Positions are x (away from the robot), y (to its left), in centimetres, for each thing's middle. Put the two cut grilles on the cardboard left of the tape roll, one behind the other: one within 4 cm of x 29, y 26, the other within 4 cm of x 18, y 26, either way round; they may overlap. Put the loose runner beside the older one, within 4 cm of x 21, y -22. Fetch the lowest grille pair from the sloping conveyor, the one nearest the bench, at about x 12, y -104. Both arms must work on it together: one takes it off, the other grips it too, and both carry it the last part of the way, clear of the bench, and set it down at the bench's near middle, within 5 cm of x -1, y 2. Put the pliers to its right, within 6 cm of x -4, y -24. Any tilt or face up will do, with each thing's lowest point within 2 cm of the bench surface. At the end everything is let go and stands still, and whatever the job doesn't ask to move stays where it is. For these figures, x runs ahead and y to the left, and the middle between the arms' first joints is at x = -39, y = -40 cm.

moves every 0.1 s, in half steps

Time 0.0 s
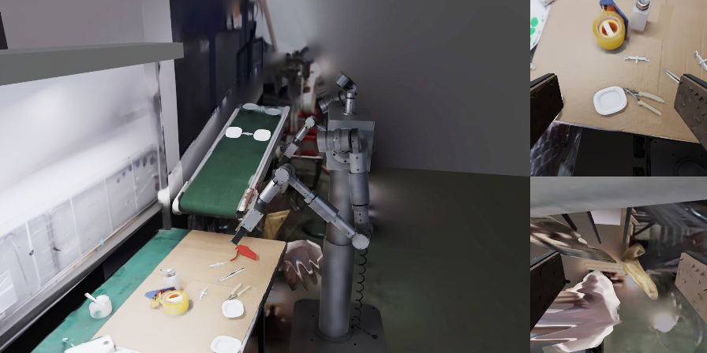C520 R518685809445583511516498599078e639664788 L470684587445583506512501599078e583675567

L499504501499502499500e497500500
R500500503 L494514500494506497500e493502498
R501500504 L486528505490514496500e484504498
L479542512487522493500e475506497
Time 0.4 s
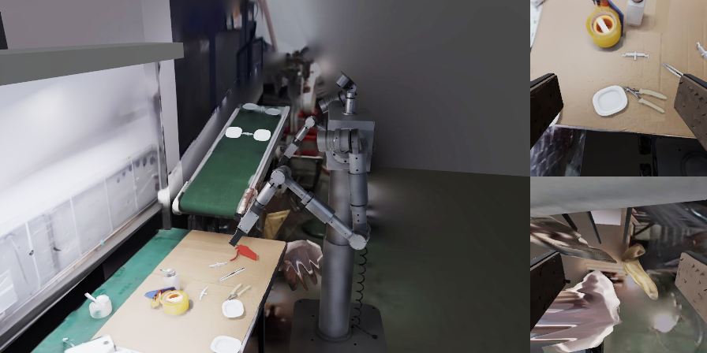C520 R518685808445583510516498599078e639664788 L468688589447585506519504598078e581676567

L473554518486528491500e466506497
L466562519482532490500e459508498
L460570522479536490500e449508499
L457576525480542488500e442508501
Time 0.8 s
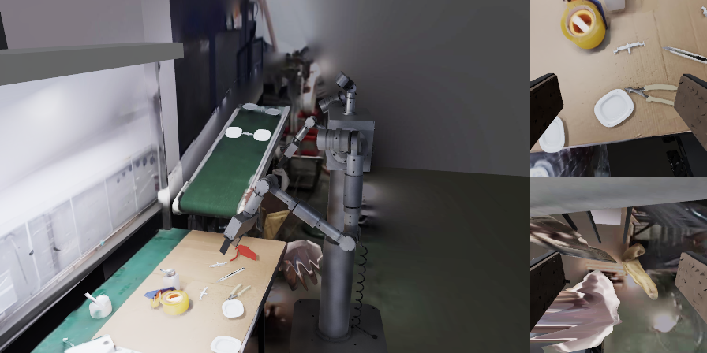C520 R518685808445583510516498599078e639664788 L461702595455589507543514589078e572678567

L457582522480544486500e438506502
L453582521479546487500e431504503
L453582518480548486500e428502503
L455580516482550484500e426498505
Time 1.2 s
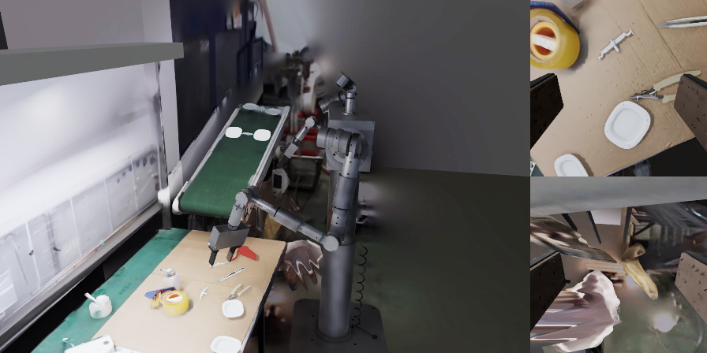C520 R518685808445583510516498599078e639664788 L450723601470595508577519560078e556678568

L455578514483550486500e426496508
L459572509486548486500e429492508
L462568507489546486500e428490509
L462560504490544487500e432488510
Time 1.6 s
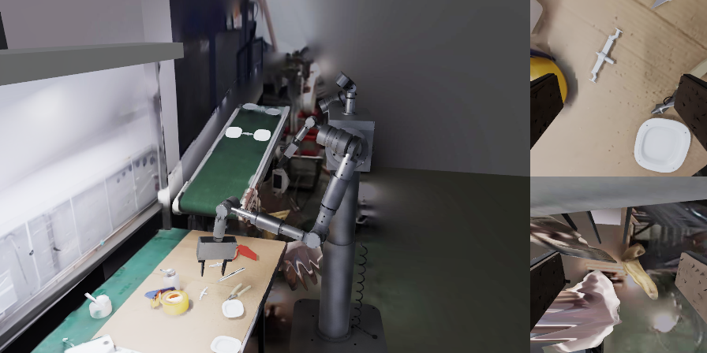C520 R518685808445583511516498599078e639664788 L442739604484598508596514525078e540677571

L466554500492542486500e433484512
L470544501494540489500e438482511
L473538498496536490500e445482509
L479534495497530489500e449482511
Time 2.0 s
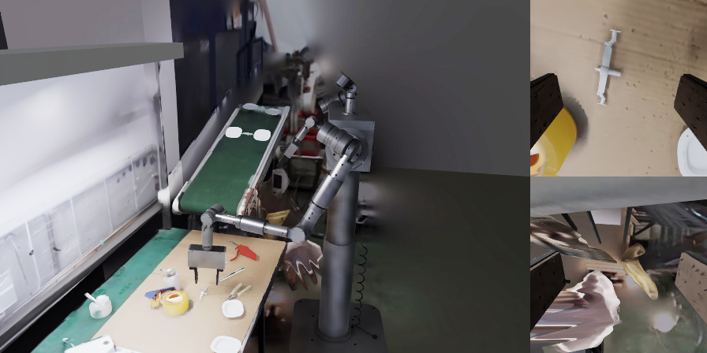C520 R518685808445583511516498599078e639664788 L436749605495600508600505495078e527673573

L482524496499526490500e455482511
L484518496500522492500e463484508
L490514496500518494500e472488505
L494510494500514497500e483492503
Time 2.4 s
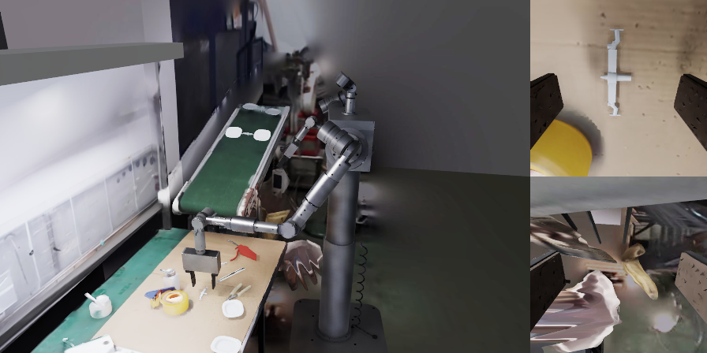C520 R518685808445583511516498599078e639664788 L433753606501600508598500480078e519670575

L497506494500508497500e490496501
L500502494e497498500
L502498493
L503500492
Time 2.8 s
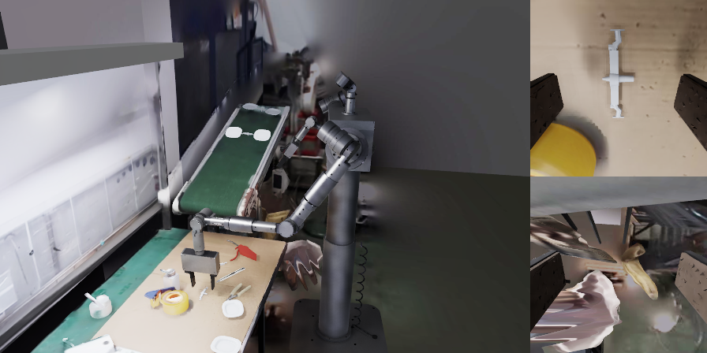C520 R518685808445583511516498599078e639664788 L432754606502600509597500477078e518669576

L502502493
L501500496
hold
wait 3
L497506494500500500460
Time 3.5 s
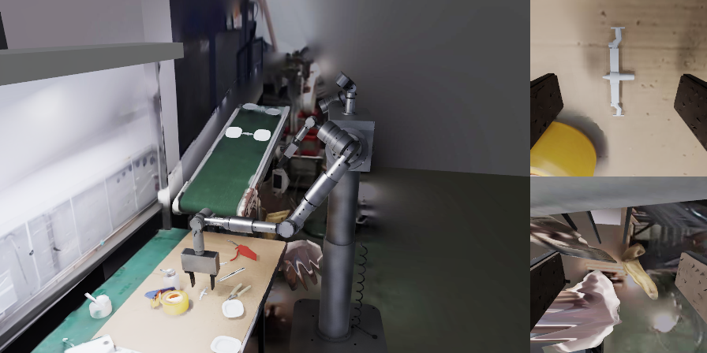C520 R518685808445583511516498599078e639664788 L432754605502600508597500477069e518669576

L496514490500500500460
L496516490500498500467
L496512493500500500483
L496510493500500500493
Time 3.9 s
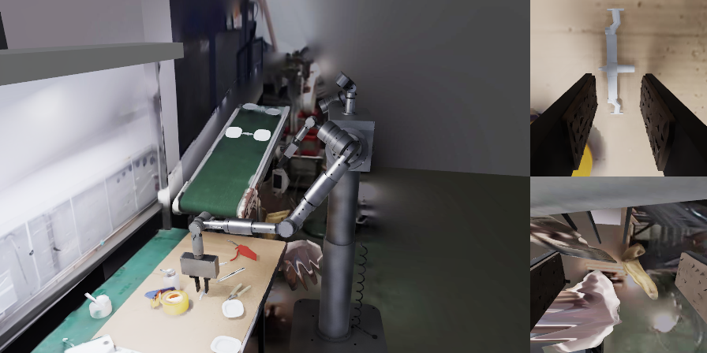C520 R518685808445583511516498599078e639664788 L432757603503600508597499477029e517669575

L496510493
L497510494
L496508496
L496508496
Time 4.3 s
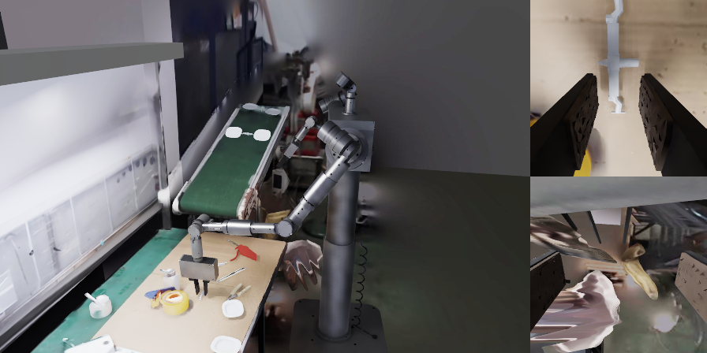C520 R518685808445583511516498599078e639664788 L431759602503600508597499477027e517669575

L497506497
L499506496
L499506496
L499504499
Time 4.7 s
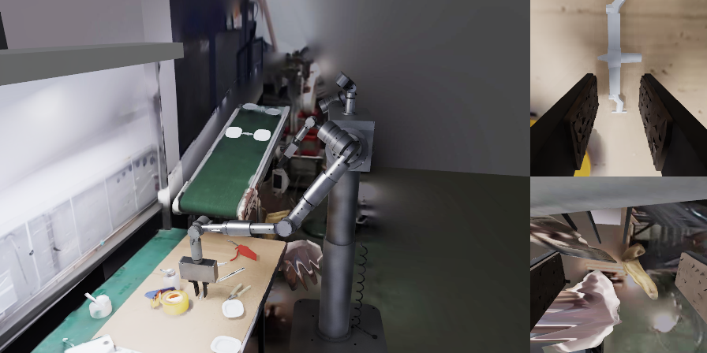C520 R518685808445583511516498599078e639664788 L431761601503600508597499477027e516668575

L499502499
L500504500
L500504500
L500504500
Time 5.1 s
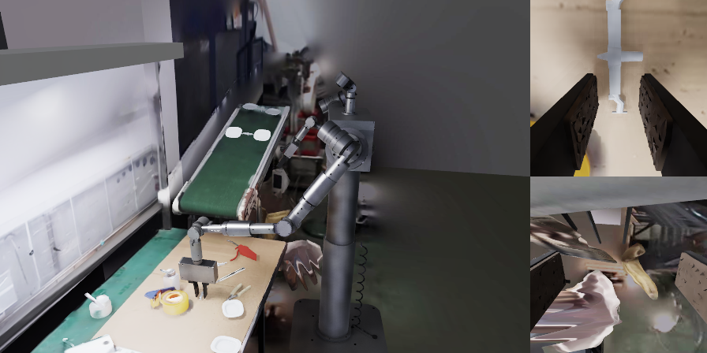C520 R518685808445583511516498599078e639664788 L431761601503600508597499478027e516668575

L499504501
L499504501
L500504500
L500506500
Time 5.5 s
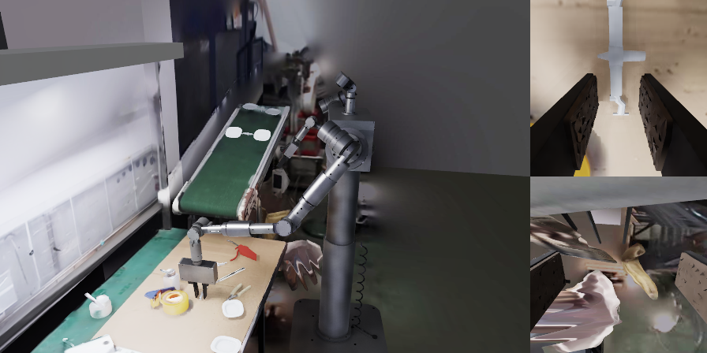C520 R518685808445583511516498599078e639664788 L431762600503600508597499478027e516668575

L500506500
L500504500
L500504500
L499504501
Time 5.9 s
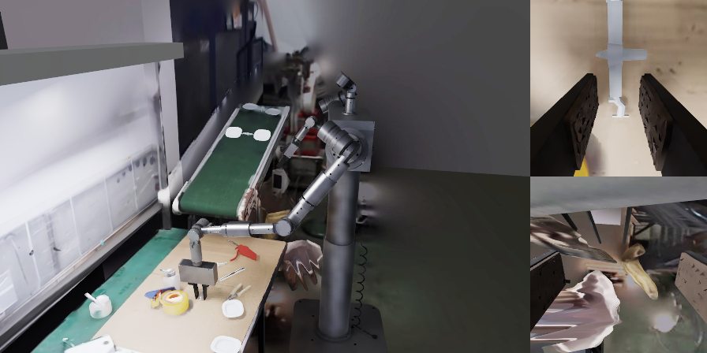C520 R518685808445583511516498599078e639664788 L430763600503600508597499478027e515668575

hold
hold
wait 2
L501500501500500500495
L500500500500500500495
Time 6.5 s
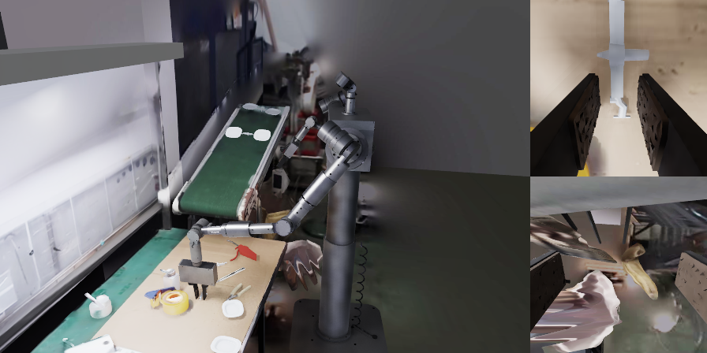C520 R518685808445583511516498599078e639664788 L430764600503600508597499478024e515668575

L500500500500500500492
L500498500500500500492
L501500499500500500492
L500500500500500500492
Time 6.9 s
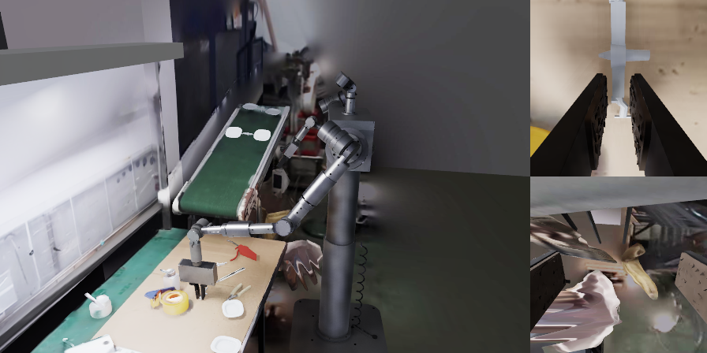C520 R518685808445583511516498599078e639664788 L430763600502600508597499478013e515668575

L500500500500500500494
L500500500500500500495
L500500500500500500495
L500500500500500500495
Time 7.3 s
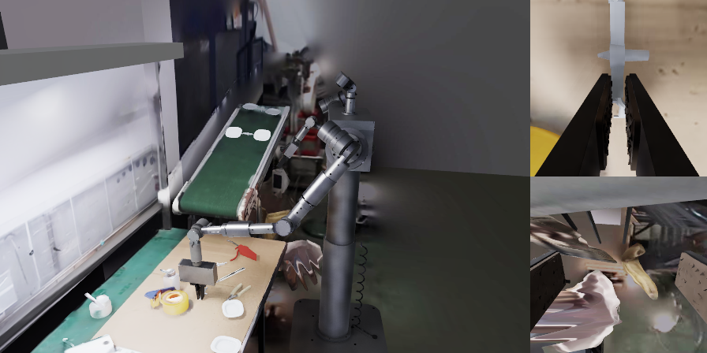C520 R518685808445583511516498599078e639664788 L430763600502600508597499478008e515668575

L500500500500500500495
L500500500500500500495
L500488500500500500506
L500476500
L501474499
L500474500
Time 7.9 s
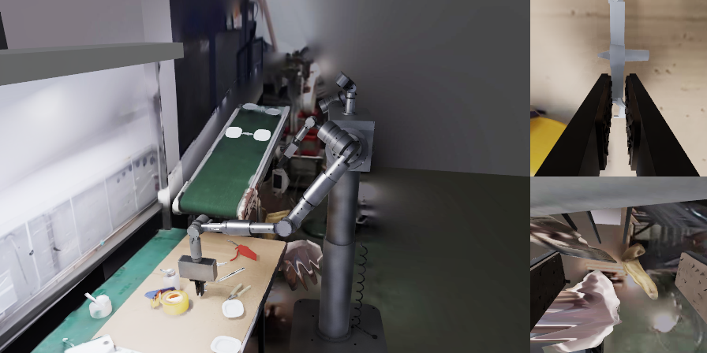C520 R518685808445583511516498599078e639664788 L430759601502600509597500477008e516668575

L500488500
hold
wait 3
L501500501e503502500
L500500508500496500500e501500501
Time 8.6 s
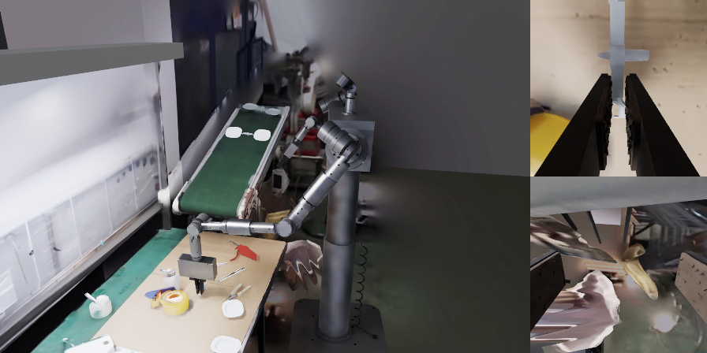C520 R518685808445583511516498599078e639664788 L430758601502600509598500478008e516668575

L497502514500490500500e499500504
L494502523499486501500e497500508
L495500530499482501500e496498510
L494500537500480500500e493498513
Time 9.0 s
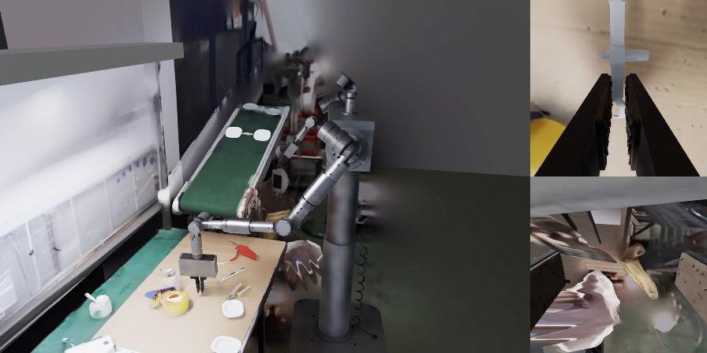C520 R518685808445583511516498599078e639664788 L429758605501600508600500491008e515668576

L492502541500478500500e491496517
L492502547500474500500e491496517
L494502551500470500500e491496520
L492500555500470503500e491496520
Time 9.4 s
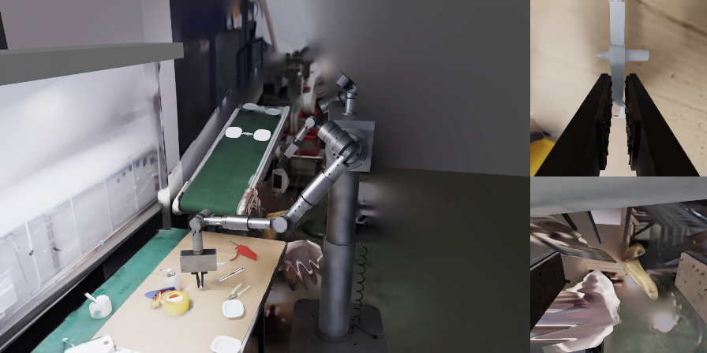C520 R518685808445583511516498599078e639664788 L428759615499600508599500513008e513667580

L491500556500468503500e491496520
L494500556501466501500e490494524
L495500558501466501500e490494524
L495500558501466501500e488492525
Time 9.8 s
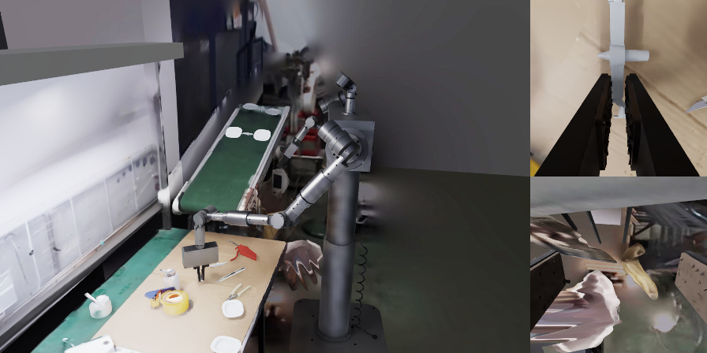C520 R518685808445583511516498599078e639664788 L426759627496600507592501539008e511666585

L495498558501466501500e488492525
L495498558501466501500e488492525
L495498555503466503500e490492524
L497496554503468503500e493494521
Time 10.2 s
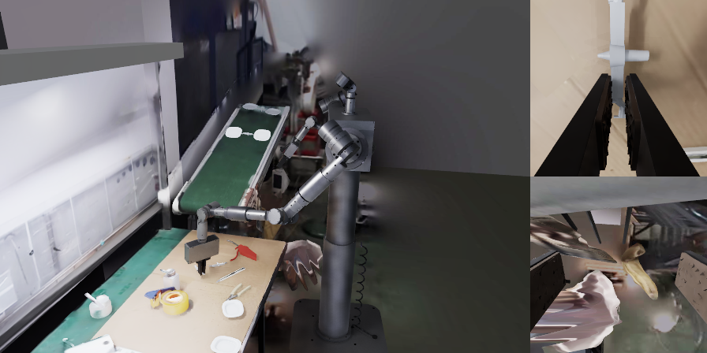C520 R518685808445583511516498599078e639664788 L425759639492599507578501563008e509664590

L498496549503470503500e491492523
L497496548503470503500e493492521
L498498544503472503500e493492521
L498496538504476501500e494494520
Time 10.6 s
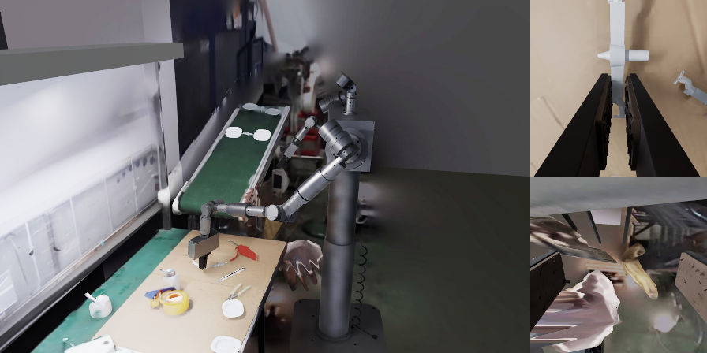C520 R518685808445583511516498599078e639664788 L425758649489599507562501579008e507663594

L498496533503480500500e494494517
L498498530501482501500e494494514
L498498524503486503500e497496508
L501498516501490501500e500498506
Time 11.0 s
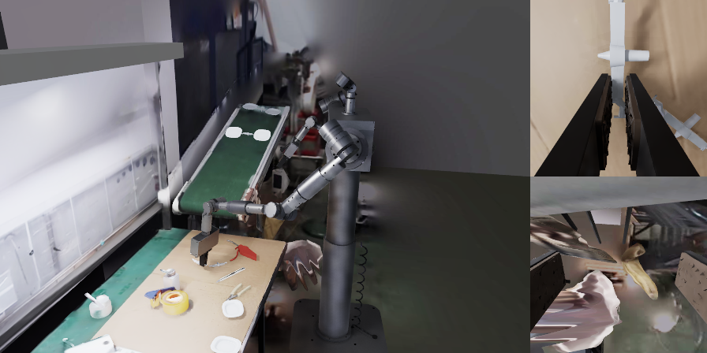C520 R518685808445583511516498599078e639664788 L424758654487599507551500586008e507662597

L500498508e499498504
L499498504e500500503
hold
hold
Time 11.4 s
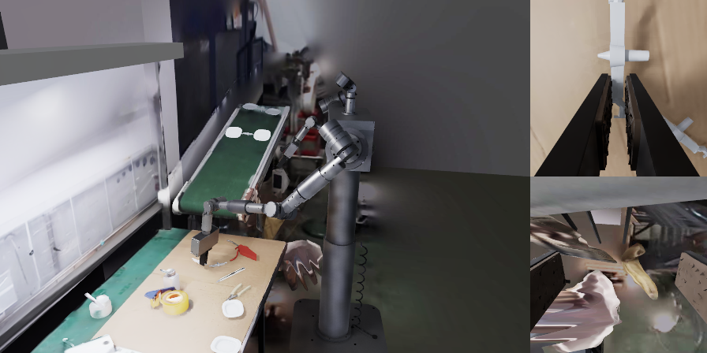C520 R518685808445583511516498599078e639664788 L424758655487599507550500587008e506661597

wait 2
L501504501
L501510501
L500510500
L500506500
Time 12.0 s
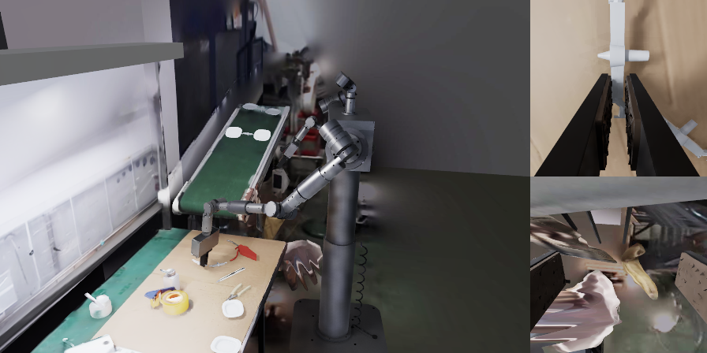C520 R518685808445583511516498599078e639664788 L425759655487599507550500587008e506661598

L500506500
L500506500
L500506500
L500506500
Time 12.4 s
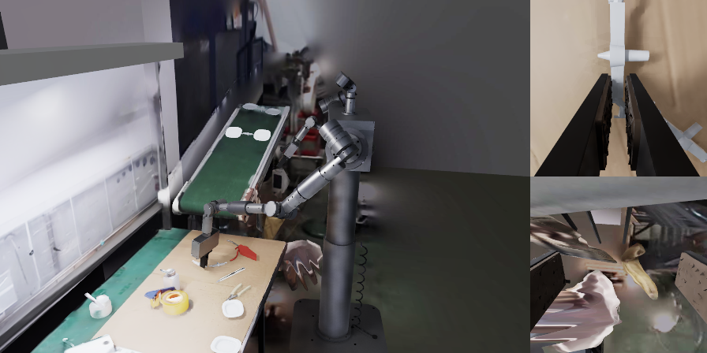C520 R518685808445583511516498599078e639664788 L425761655487599507550500587008e506661598

L499504501
L499504501
L500504500
L500504500
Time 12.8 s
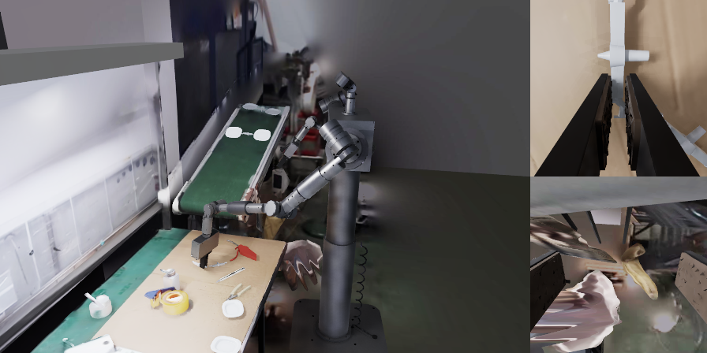C520 R518685808445583511516498599078e639664788 L424762655487599507550501587008e506661599

L500504500
L500504500
L501504501
L501504501
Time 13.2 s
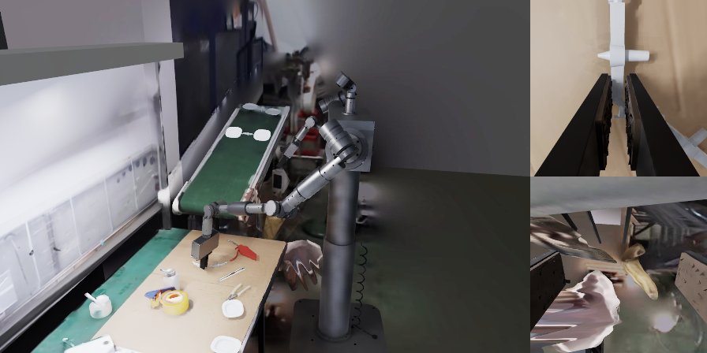C520 R518685808445583511516498599078e639664788 L425762655487599507550501587008e506661599

L499504501
L500504500
hold
hold
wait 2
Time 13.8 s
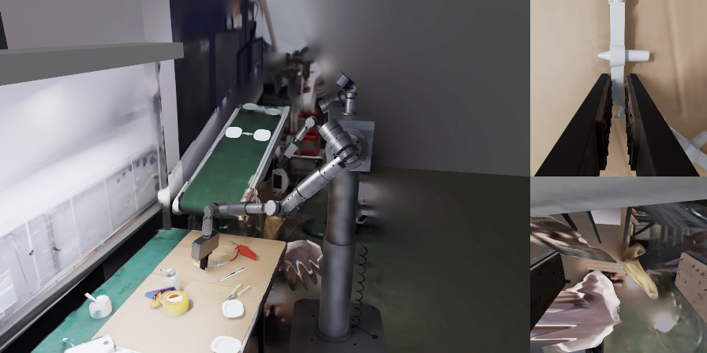C520 R518685808445583511516498599078e639664788 L425763655487599507550501587008e506661600

L500500500500500500540
L500498500500500500540
L500498500500500500540
L500498500500500500521
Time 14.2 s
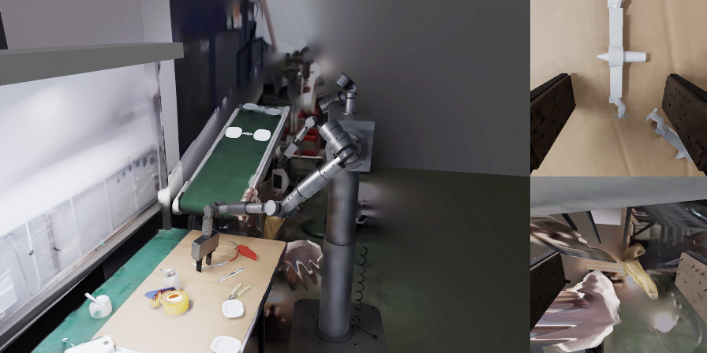C520 R518685808445583511516498599078e639664788 L424763655486599507550500587064e506661599

L500486500500500500507
L499476499
L500472500
L499472499
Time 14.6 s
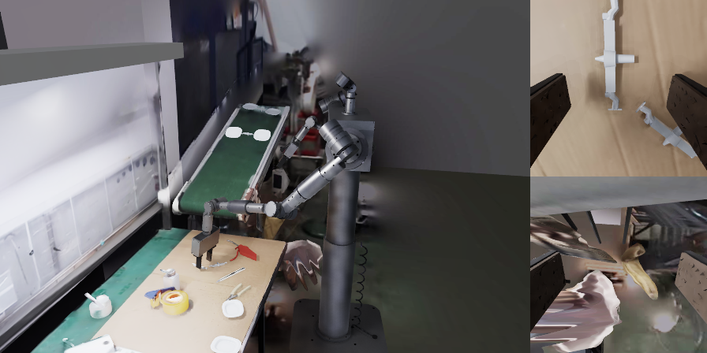C520 R518685808445583511516498599078e639664788 L425758657486599508551500586067e507662598

L499474499
L499476499
L500488500
hold
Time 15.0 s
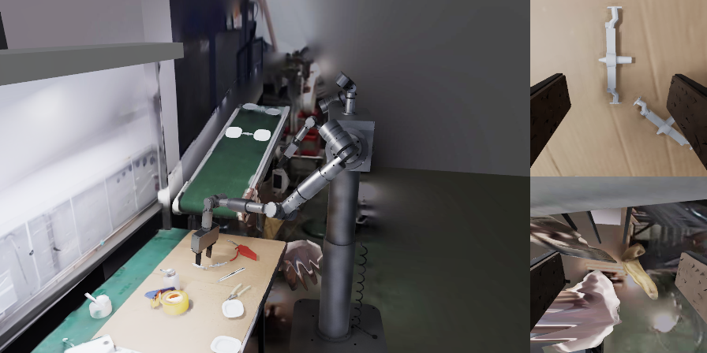C520 R518685808445583511516498599078e639664788 L424754657486599508551500586067e507662597

hold
hold
L501500496500498500500e501502496
L507502490501492499500e506506492
L514506483501484499500e511510486
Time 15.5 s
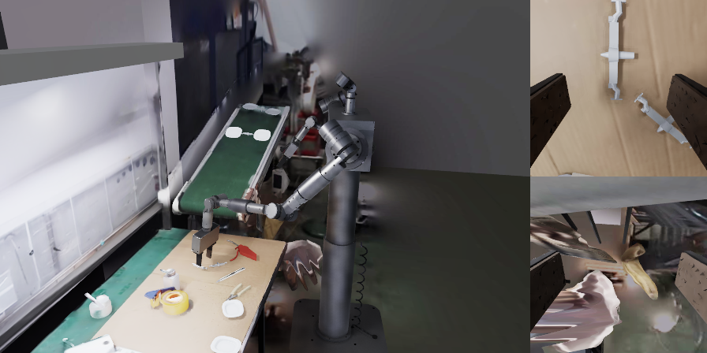C520 R518685808445583511516498599078e639664788 L425754656487599508548499588067e507662596

L523508475501476496500e517514480
L527510465500470494500e522516473
L533512459500466494500e527520468
L540512452501460496500e534522464
